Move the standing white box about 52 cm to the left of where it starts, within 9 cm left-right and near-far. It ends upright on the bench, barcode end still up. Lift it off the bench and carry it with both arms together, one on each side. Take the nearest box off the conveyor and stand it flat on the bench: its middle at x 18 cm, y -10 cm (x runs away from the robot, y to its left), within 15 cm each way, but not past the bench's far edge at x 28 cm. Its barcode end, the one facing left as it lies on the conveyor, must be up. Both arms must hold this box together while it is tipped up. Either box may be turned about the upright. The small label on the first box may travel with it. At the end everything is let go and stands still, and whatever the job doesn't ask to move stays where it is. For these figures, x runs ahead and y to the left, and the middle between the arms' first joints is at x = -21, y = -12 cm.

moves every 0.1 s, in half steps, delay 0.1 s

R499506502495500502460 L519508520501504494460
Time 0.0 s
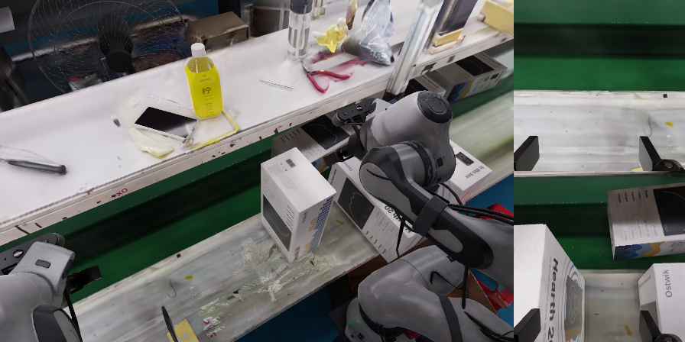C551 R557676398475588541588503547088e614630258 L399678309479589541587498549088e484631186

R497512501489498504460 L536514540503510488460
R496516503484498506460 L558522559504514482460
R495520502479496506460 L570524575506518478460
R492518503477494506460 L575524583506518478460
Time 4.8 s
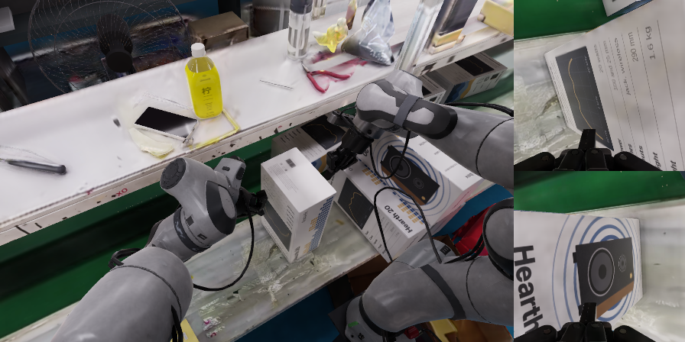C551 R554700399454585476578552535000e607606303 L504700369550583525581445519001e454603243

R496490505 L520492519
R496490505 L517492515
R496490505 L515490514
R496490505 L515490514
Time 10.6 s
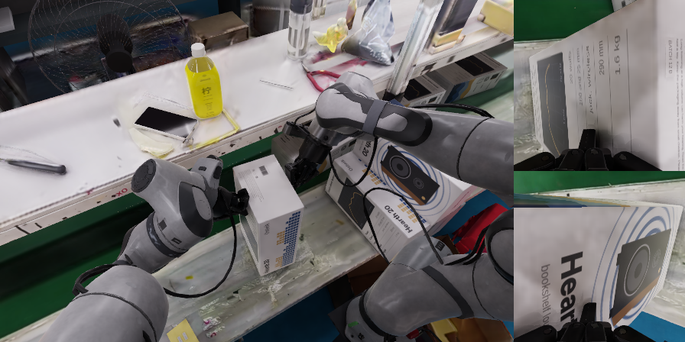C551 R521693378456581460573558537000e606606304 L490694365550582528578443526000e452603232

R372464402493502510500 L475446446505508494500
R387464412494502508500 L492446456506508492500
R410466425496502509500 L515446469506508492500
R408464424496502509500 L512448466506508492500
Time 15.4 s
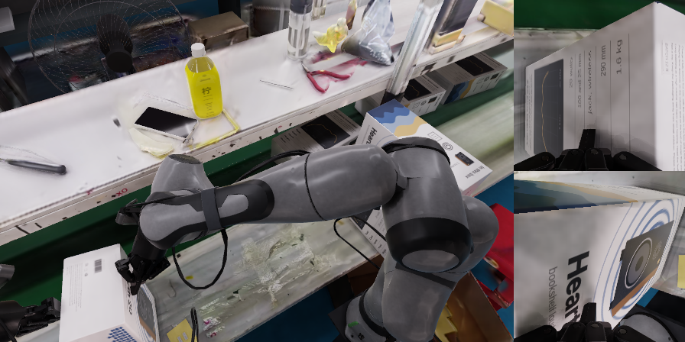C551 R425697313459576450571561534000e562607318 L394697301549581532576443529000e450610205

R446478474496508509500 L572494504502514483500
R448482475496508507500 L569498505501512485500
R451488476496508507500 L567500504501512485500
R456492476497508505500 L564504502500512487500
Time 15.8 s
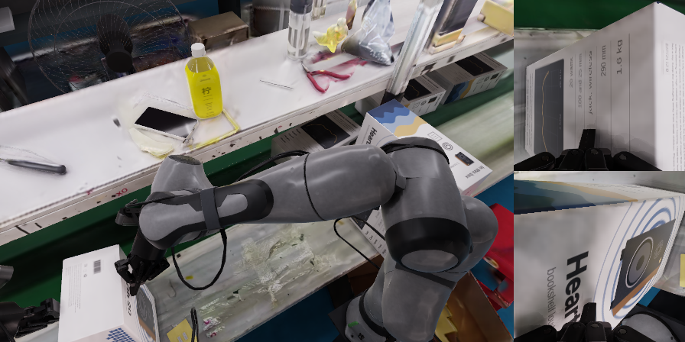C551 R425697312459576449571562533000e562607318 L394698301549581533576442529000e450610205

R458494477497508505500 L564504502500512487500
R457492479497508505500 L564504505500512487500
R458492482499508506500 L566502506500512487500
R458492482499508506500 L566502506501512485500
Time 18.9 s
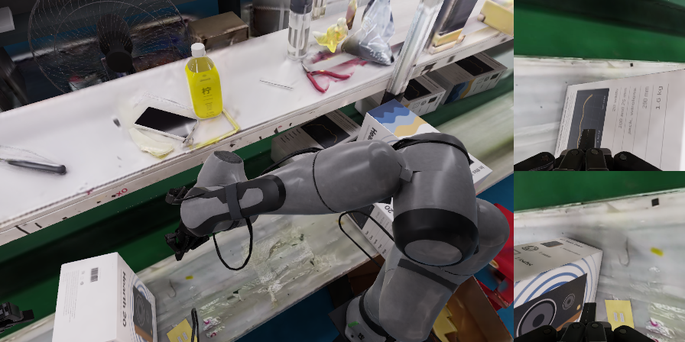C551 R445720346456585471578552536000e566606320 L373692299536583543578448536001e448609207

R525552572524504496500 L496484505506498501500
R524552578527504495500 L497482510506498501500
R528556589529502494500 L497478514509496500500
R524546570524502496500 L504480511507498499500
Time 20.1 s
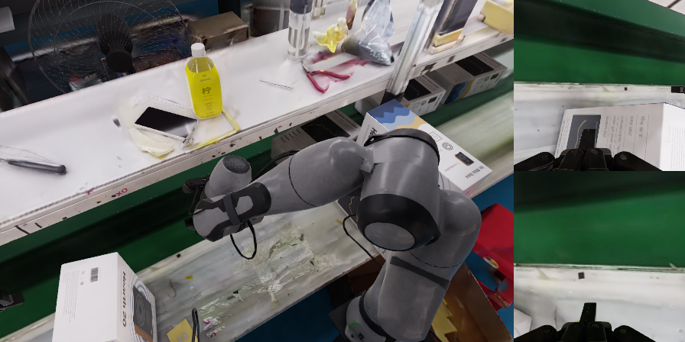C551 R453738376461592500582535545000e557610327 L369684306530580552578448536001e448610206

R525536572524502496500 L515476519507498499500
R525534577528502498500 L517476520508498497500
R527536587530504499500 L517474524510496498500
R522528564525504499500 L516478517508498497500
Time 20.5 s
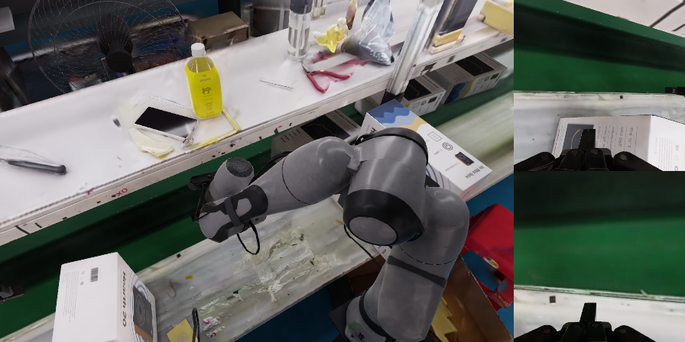C551 R456743387463592510583528548000e553612330 L370681310529578555577447535001e449610205

R525528568525504499500 L518478518508498497500
R526524570527504500500 L521478521508498497500
R528524580530504499500 L523474525510498498500
R522518560522504500500 L522480519508498497500
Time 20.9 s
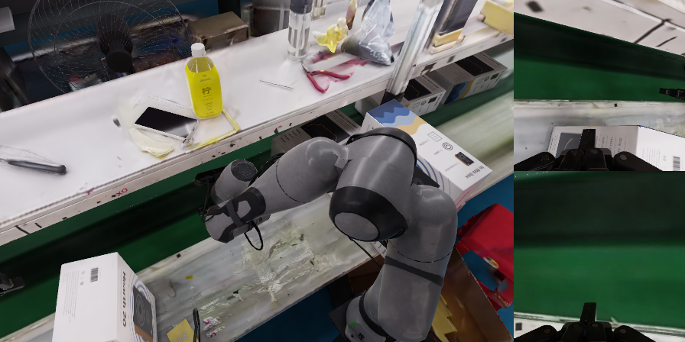C551 R460748398464591521584521550000e549614333 L370677313528576558577446535001e449610205

R526516561524504501500 L524482519508498497500
R527512567527504500500 L527482522509498495500
R536510578531504500500 L530480526509498495500
R527508558525504499500 L529486519506498496500
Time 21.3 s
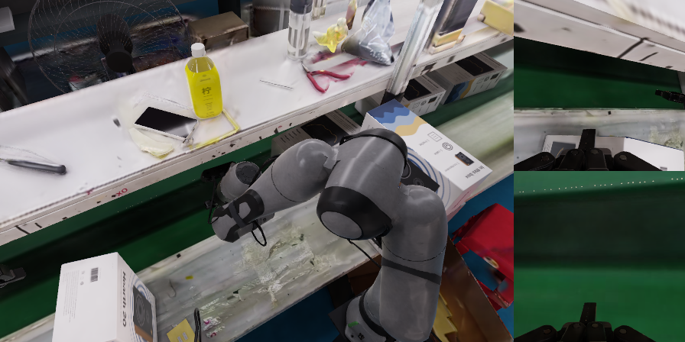C551 R465750409466588532585515550000e546617334 L372674317527574561576444534001e449611204

R533506556525504499500 L532488520507500495500
R537502560527504500500 L534488521509500495500
R545498571530504497500 L539486526510498494500
R536500553525502499500 L533490518509498495500
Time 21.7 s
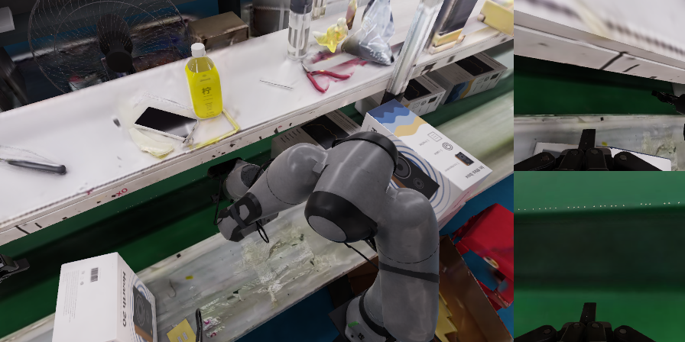C551 R470751419469585543587508548000e542620334 L374671321528572564575442533001e449611204

R541496553524502496500 L538490518507500495500
R544492555525502494500 L541492520507500495500
R555488565529504492500 L546490525510500494500
R545490549523502494500 L540494519507500495500
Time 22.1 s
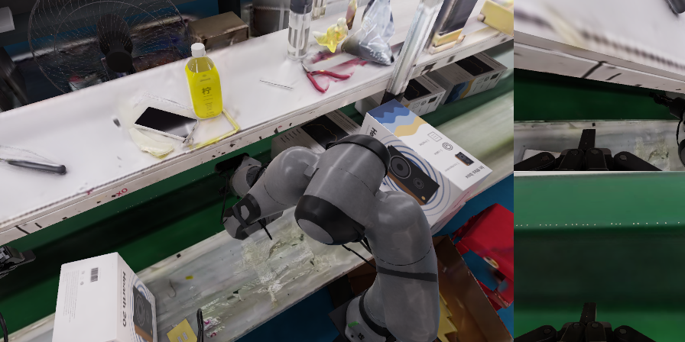C551 R477750429472581552589500546000e538622334 L377669325528570566574440532001e449611203

R548488548523504494500 L542496518507500495500
R553486551524504492500 L544496519507500495500
R563480558527506491500 L549494524508500493500
R550484542521504493500 L543496517507500495500
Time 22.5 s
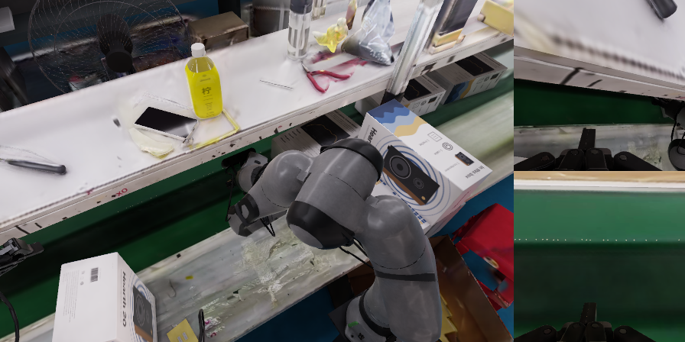C551 R485749437477576560590493543000e535624334 L381668329529567568573438530001e449612202

R552484543520504492500 L545498517508502493500
R558482546520506490500 L548498519508502493500
R567476555522508486500 L553498524509502491500
R551482541519504489500 L546500516505500494500
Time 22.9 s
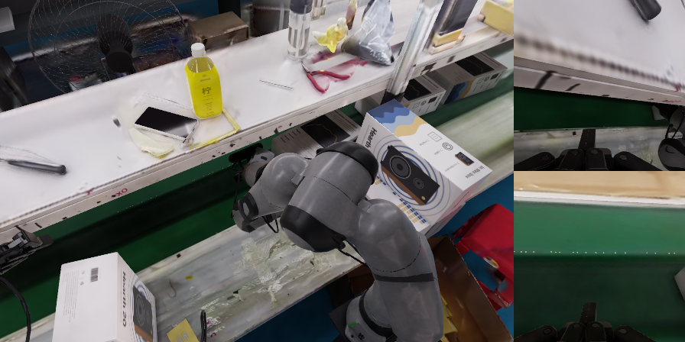C551 R493746445484573567591485538000e533626333 L385667333531565570571435528001e449612202

R551480541519504489500 L549500517505500494500
R555478547520506487500 L551498518506502492500
R568474556520508486500 L558498522506502492500
R550478544517506488500 L548500515505502494500
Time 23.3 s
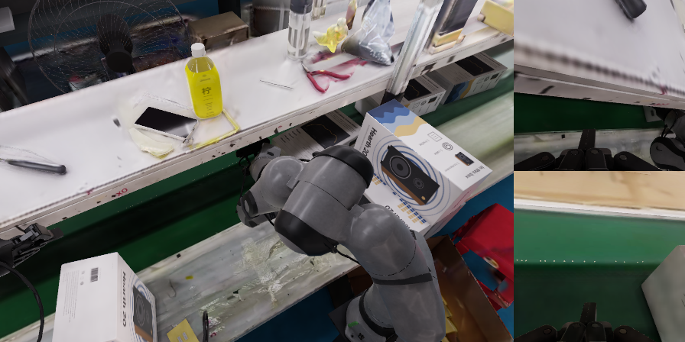C551 R502743452491569572592478533000e530628332 L390666337533562571569433526001e449612201

R551478545518504486500 L550500516505502494500
R555478547517506484500 L553500515506502492500
R567474555518508482500 L557500519507502490500
R550480542516506486500 L549502513506502492500
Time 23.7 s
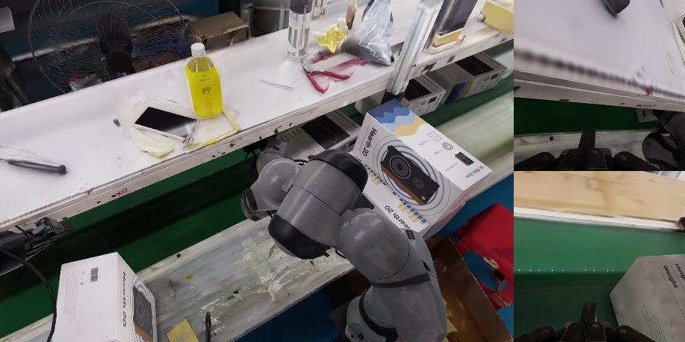C551 R511740459498565576591470528000e528631332 L395665341535560572568431525001e448612201

R554484544512506484500 L552502512504502491500
R559486547511506481500 L556502514504502491500
R570484552512508479500 L561500516504502491500
R556490541509506482500 L552502512505500494500
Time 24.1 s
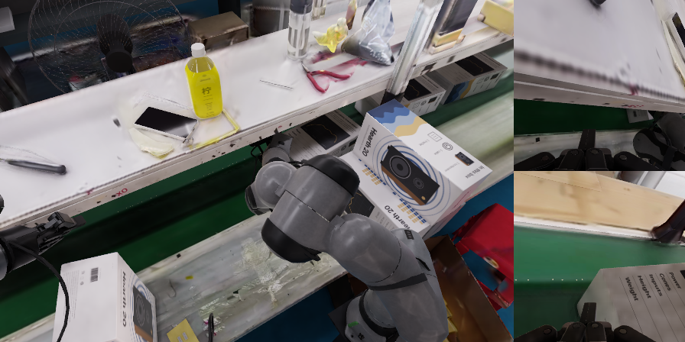C551 R520736466505560580590462523000e524635332 L401665344538557573565428523001e447613200

R558494542507506481500 L553504510504502493500
R563498544506506478500 L556504509504502491500
R574496549505508476500 L563502513505502489500
R558500540505506480500 L551502509504502491500
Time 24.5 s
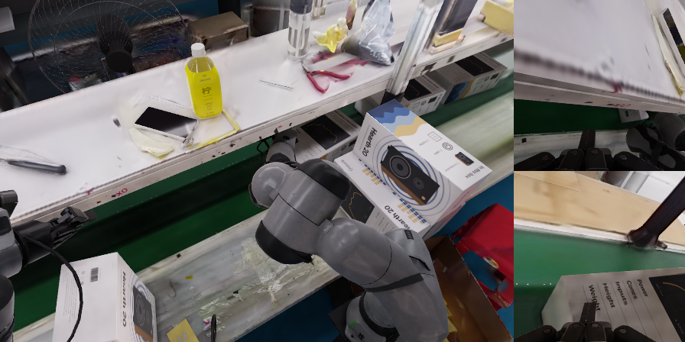C551 R529735472513557581587453519000e521640333 L407665347540555573563425522001e447613200

R561502543503508479500 L554504508504502493500
R567504546502508479500 L556504509504502491500
R581502553502508474500 L564502511504502491500
R566504543502506479500 L555504507504502493500
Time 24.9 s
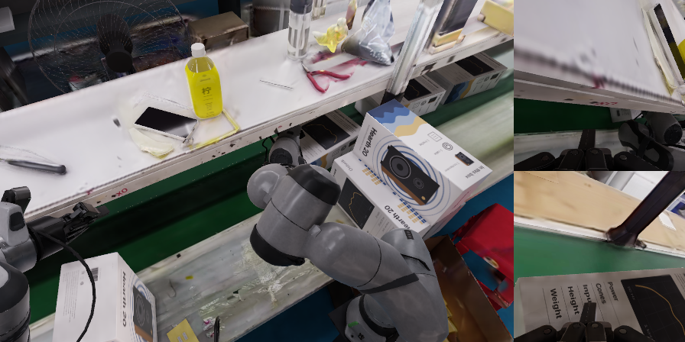C551 R538733478521554581582445515000e518645334 L413665351542552574560423520001e446613200

R570506548500506478500 L556504505504502493500
R574508549498508477500 L557504506504502491500
R584506556496508476500 L563504508503502488500
R568506547496506480500 L554504504502502492500
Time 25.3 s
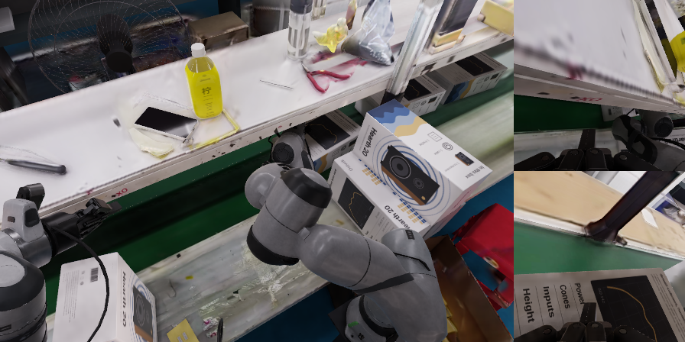C551 R547732484530552580577438512000e516651337 L419665353545550574557420519001e445613200

R572506549495506478500 L554506504502502492500
R576508550494506477500 L557504506502502492500
R585506555491508473500 L564506507503502490500
R569508545493506479500 L553506501502502492500
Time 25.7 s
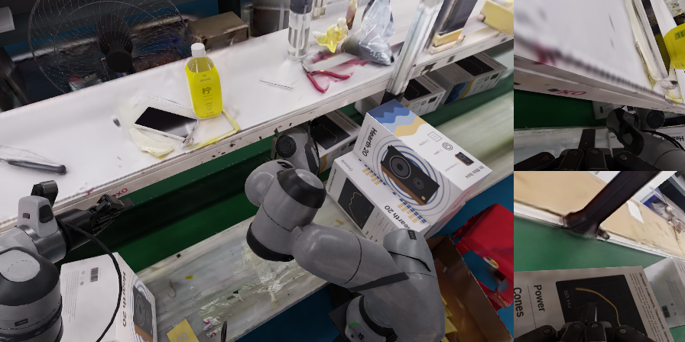C551 R557732490538551578572431511000e515657341 L426665356547548574554418518001e443613200

R573508547493504479500 L553508501502502492500
R578510549491504478500 L555506502502502492500
R590508553488506474500 L563506504503504490500
R575508543490506480500 L553506501502504492500
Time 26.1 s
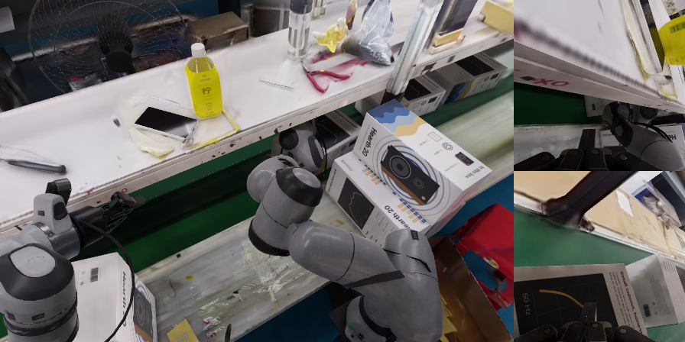C551 R566731496545550575565425511000e516661347 L432665358550545574551416517001e442613200

R576508546490506480500 L553508501500502491500
R579510548489504477500 L553510501500502491500
R588510552487504476500e529530563 L561512503500502491500
R575510543490504480500e527522553 L549510500499502493500
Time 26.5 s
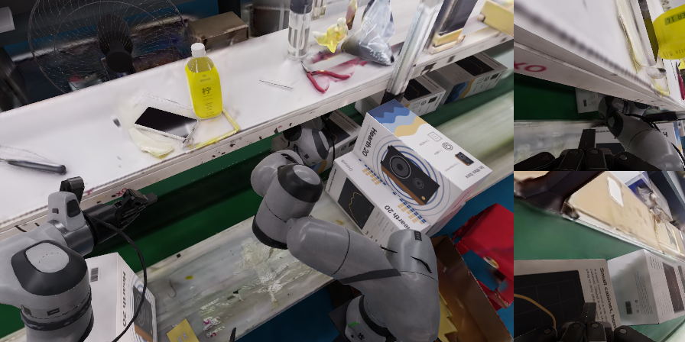C551 R576730502551548571557419514000e518665353 L439666360552543574547414517001e440613201

R581510544489504481500 L550512502499502493500
R584510546490504484500 L552512503497502492500
R586510547488506483500 L556514505497502492500
R575510539491504487500 L547516503498502495500
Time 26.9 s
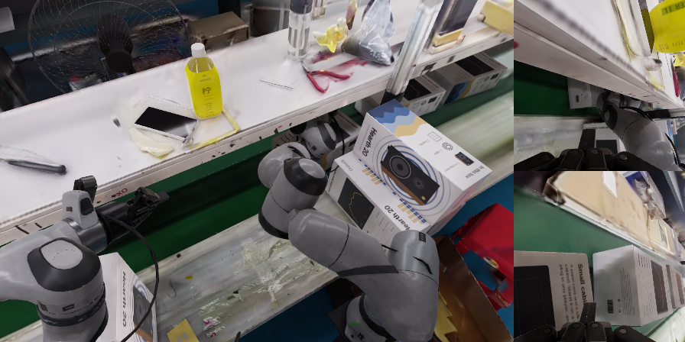C551 R586730508556547568550415517000e522667360 L445666361555541573544412517001e439613202

R567510535491502487500 L541516502498502495500
R560512532490502488500 L535516501
R556512527489502490500 L533514501498502495500
R550512525491502491500 L531514500
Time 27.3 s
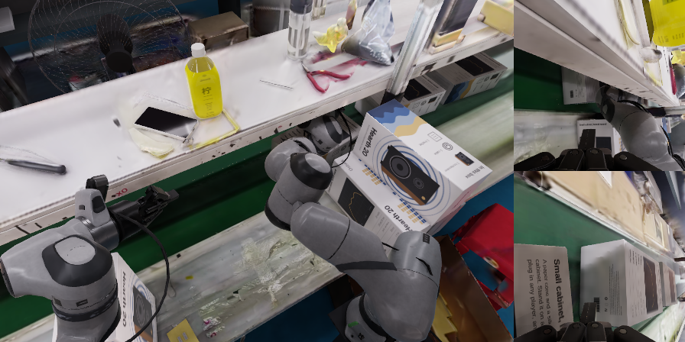C551 R594730513559546566546413519000e526669365 L450667363556540572541411517001e438613203

R546512520493500492500 L527512500
R540512518492500494500 L523512498
R538514514494500495500 L520512496500502500500
R536514513494500495500 L520512496
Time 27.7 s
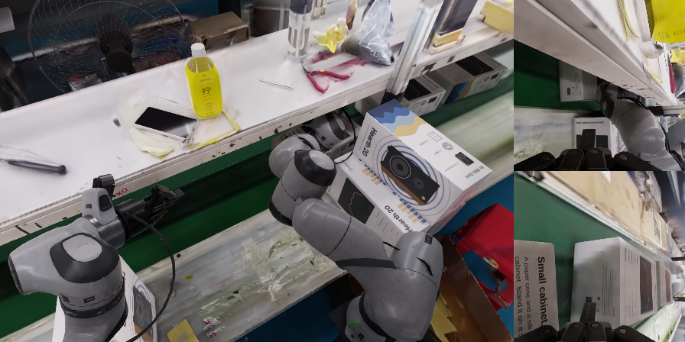C551 R598729516561546565543412521000e528670368 L453667363557540572540410518001e437612204

R534514512493502496500 L518512495498502499500
R535516510493502496500 L520512496
R530516508495502497500 L516510494
R526516506 L513508495
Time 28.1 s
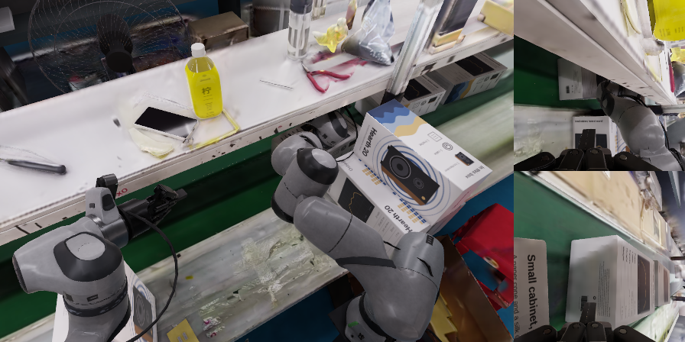C551 R600729517562546564542412522000e530670370 L454668364558540571539410518001e437612205

R521516503 L510508494
R519516503 L509508495
R520516501 L507508495
R520516501 L507508495
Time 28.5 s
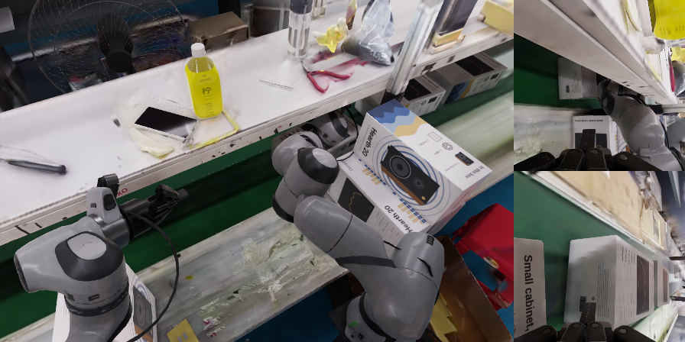C551 R600729517562546564542412523000e530670370 L455668364558540571539410518001e437612205

R520516501 L508506493
R520516501 L508506493
R520514501 L508506493
R521514499 L508506493
R518514500 L508506493
R513514500 L507506495
R511512501 L507504495
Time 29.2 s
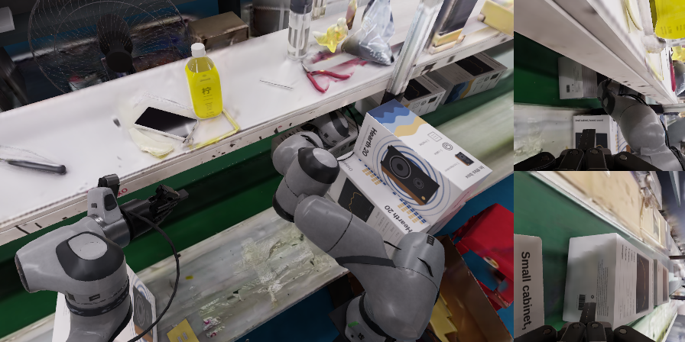C551 R602729517562546564541412523000e531671371 L455669364558540571539410519001e437612205

R511512501 L504502495
R511512501 L502500496
R511512501 L502498496
R511512501 L502498496
R509512500 L502498496
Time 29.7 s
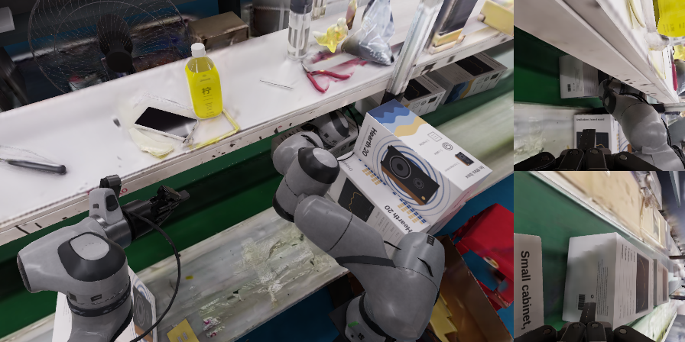C551 R602730517563546563541412523000e531671371 L455669364558540571540410519001e437612205

R504510500 L502498496
R500506500 L502498496
R497504501 L502498496
R497502501 L502498496
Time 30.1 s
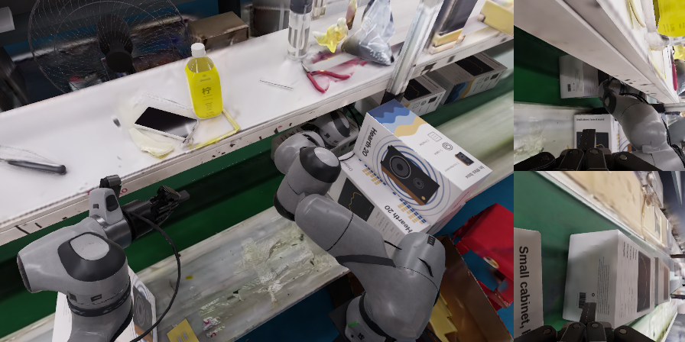C551 R603731517563546563541412524000e531671371 L455669363558540571540410519001e437612205

L502498496
hold
hold
hold
hold
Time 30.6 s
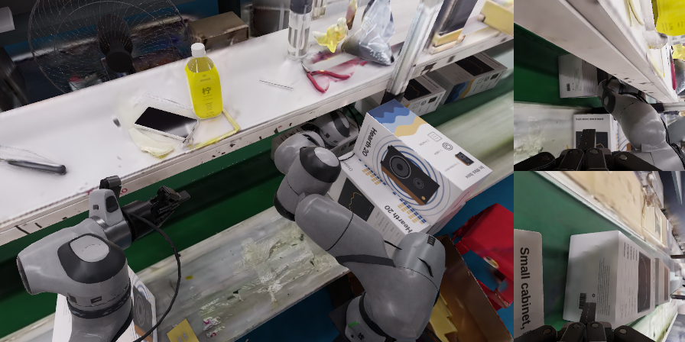C551 R603731517563546563541412524000e532671372 L456669363558540571539410518001e437612205

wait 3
R523500518502500496500 L516506508498502495500
R547500536504502493500 L532512511495504491500
R556502545504504491500 L538516514495504491500
R569506554504502493500 L543522517494506490500
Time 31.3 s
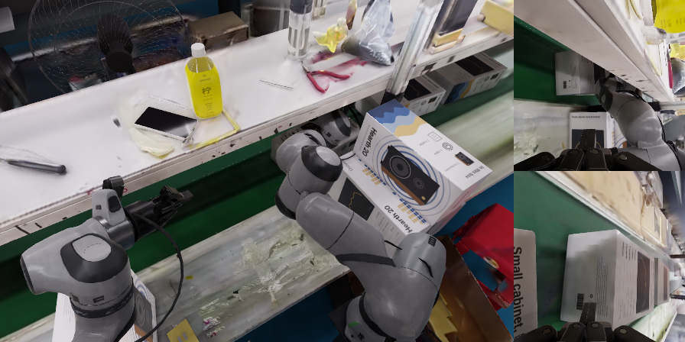C551 R607731520563545563540411523000e535672374 L460669363560538570536409519001e436612206

R573510560502500496500 L546524520495506488500
R564510556 L541522520494506490500
R564512560501496503500 L549522524493506488500
R562514564500492504500 L555522529494506486500
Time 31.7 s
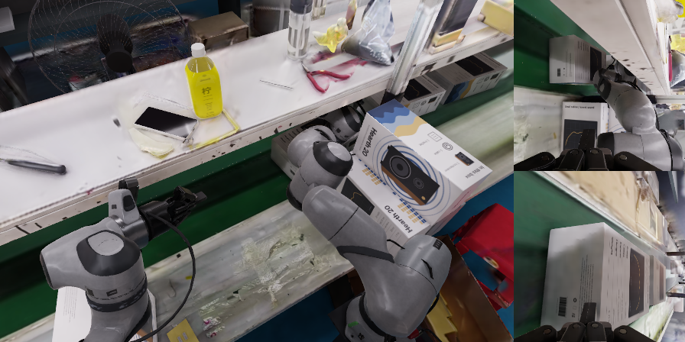C551 R619732527564544562540411522000e544675381 L468672364564537567531407522001e435610210

R553524559497492505500 L564522533493506483500
R547532554495492506500 L569524536491506482500
R530548539488496507500 L568526538491506482500
R516564526482498509500 L569524541491506482500
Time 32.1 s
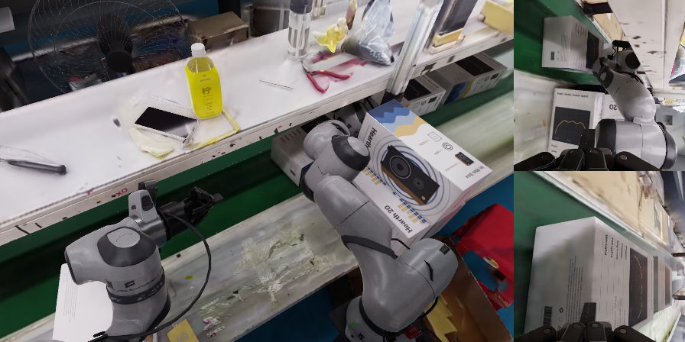C551 R628735534562548563543413524000e555676387 L479676366569534564522406526001e434608216

R503574512478502509500 L567524541491506482500
R492578503477502506500 L567522544491506482500
R481562497481500506500 L564522547492504480500
R472548493485496504500 L561524548494504481500
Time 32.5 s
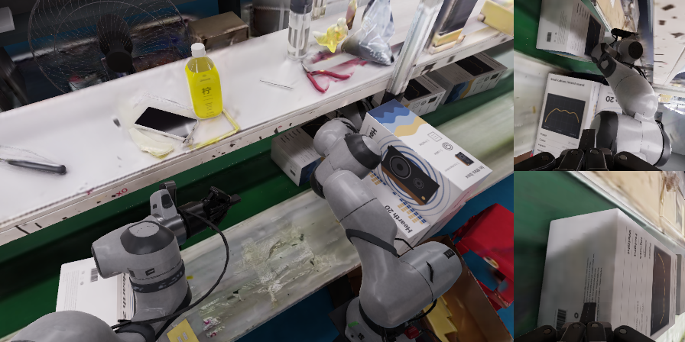C551 R629744535560556557548418530000e561678390 L490680368572531561514406532001e436606225

R463536489489496504500 L556526550494502481500
R458528482490496502500 L551526550494500481500
R452520474493498501500 L543526552494498481500
R447516467493498501500 L538526554495498482500
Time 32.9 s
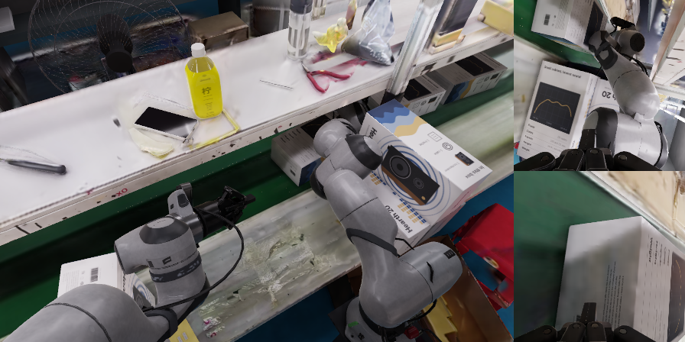C551 R624748535558558557549419533000e561678390 L499685372575528561505407537001e440604234

R442512454494502499500e442472474 L529524559497496483500
R440510442495506497500 L521524562498494481500
R432506429495508496500 L510522567500494482500
R420506418495508496500 L502522570502492483500
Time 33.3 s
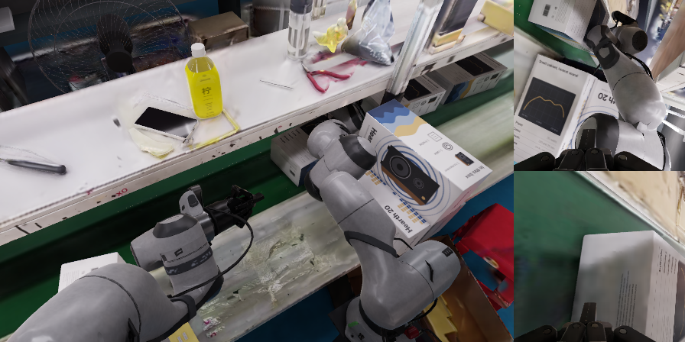C551 R617748532558558557548419534000e555677387 L503689377575524562495409541001e445603243

R425506426495508496500 L494514562503494488500
R416508421495508497500 L489512564505494489500
R413508418495508497500 L485508568508494488500
R429510427495508497500 L484502561509494491500
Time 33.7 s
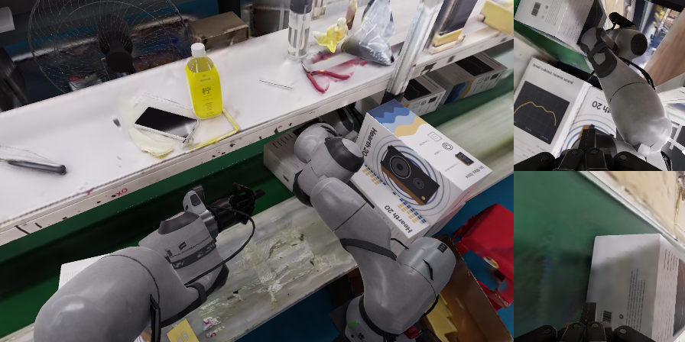C551 R607747527560557556546418534000e546675383 L503692383573520565488410541001e449604250

R422510424494506499500 L478504567509494491500
R415508423494506499500 L474504572509492491500
R428508429494504499500 L475502566511494492500
R417506428494504499500 L468504569511492492500
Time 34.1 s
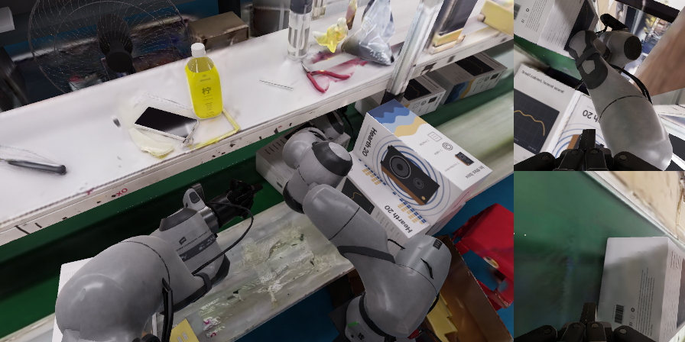C551 R598748521561556555545418534000e538674377 L501694389571516568482410540001e452604256

R409508427494504499500 L461504575512492493500
R422506433494504499500 L463502567512492495500
R414506434494502499500e448470443 L459502571513492495500
R408506433e448468441 L455500574513492495500
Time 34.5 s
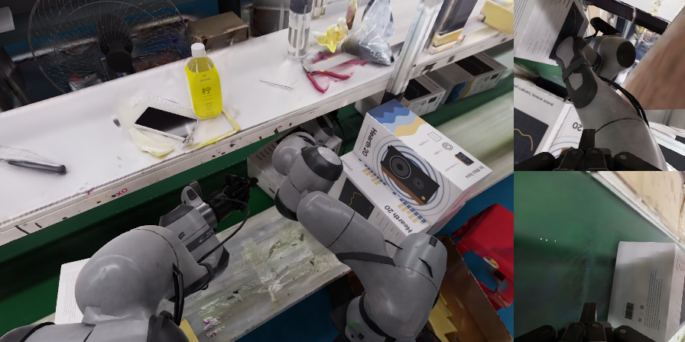C551 R588748517562556555544417536000e532673372 L498695396568512572478410537001e455606262

R421504439495502502500 L459498565513494495500
R410506438496500505500 L455500569513492495500
R403508439496498505500 L452502570515492496500
R413508442496498505500 L456500563515494496500
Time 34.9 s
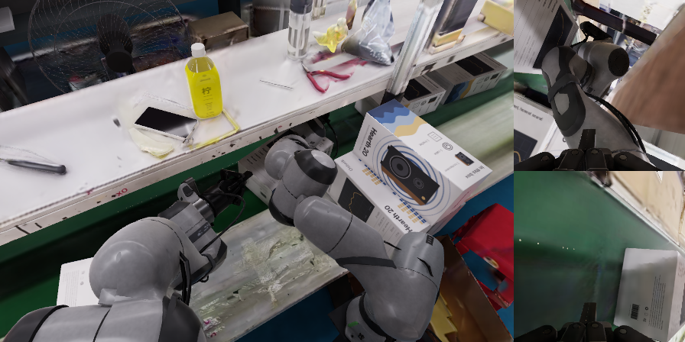C551 R579748514561556556543417537000e528671368 L494696402566509575474409533001e457608267

R406508443496498505500 L451502563514494498500
R400508445496498505500 L446502565514492498500
R409508449496498505500 L451500559514494498500
R401508452496496505500 L448500557516494499500
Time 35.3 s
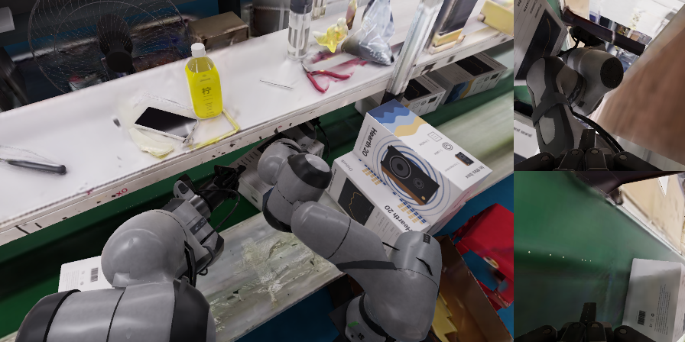C551 R566748511559557558542418538000e524671364 L488697409562505578471409528001e459610273

R395508455496492505500 L446502556516494499500
R399508460496492505500 L446502551516494499500
R392510465496492505500 L444504551515494501500
R386510469496490505500 L442504550515496501500
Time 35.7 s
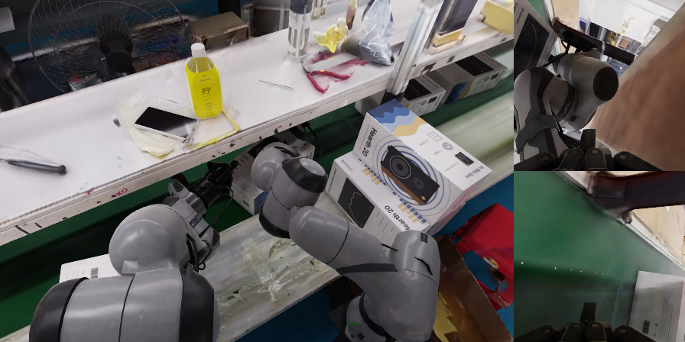C551 R555748509555557561540418541000e521670360 L482698414559501581469408524001e459613278

R386510473495488506500 L444502546515496501500
R382512478496488507500 L440504544517496502500
R378512481496486507500 L440506542516496503500
R379512483496486507500 L440506540516496503500
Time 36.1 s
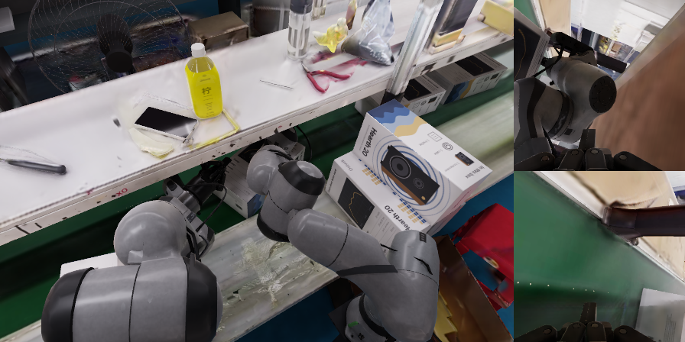C551 R542748510550558564538418543000e520671358 L475699419556498583469407519001e459615282

R382512487496484507500 L434508544515496505500
R385512488496482507500 L427508544517496506500
R428500502504486506500 L420510545517496506500
R467486517509488504500 L416512544518496509500
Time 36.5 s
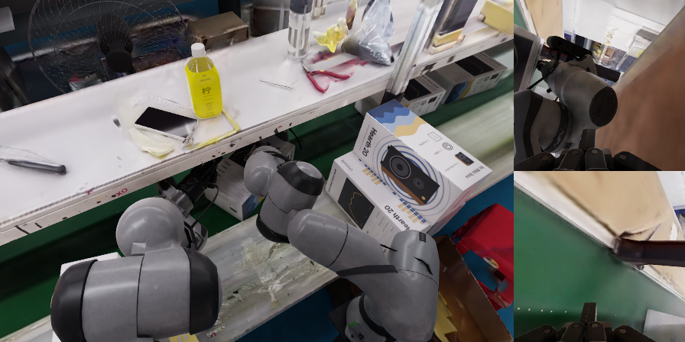C551 R529748511544559568538419545000e520671358 L467701423554495584470405514001e459618287

R489458513517494506500 L423514538515496510500
R498432504522498509500 L431514535515498510500
R507410490528504511500e477476455 L440512531515500510500
R510430480521504508500 L456506525513500506500
